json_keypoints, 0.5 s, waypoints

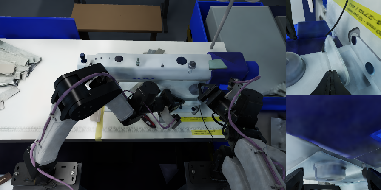R 262 -261 137, 87 30 -38, -6 -70 -71, 75. L 259 -183 62, 27 -91 -30, -9 28 -95, 0. Camera -134 -1 758, 52 -4 -85, -2 -100 4
{"right": {"points": [157.4, -297.4, 182.8, 265.4, -227.6, 171.0, 259.3, -294.3, 103.6]}, "left": {"points": [226.4, -72.9, 97.5, 258.4, -179.9, 52.3, 260.2, -185.5, 71.4]}}

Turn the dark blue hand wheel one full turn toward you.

{"right": {"points": [125.2, -340.8, 223.9, 237.5, -276.2, 204.2, 203.4, -328.2, 119.6]}, "left": {"points": [225.2, -72.2, 95.9, 256.4, -177.5, 46.6, 258.6, -183.8, 65.4]}}
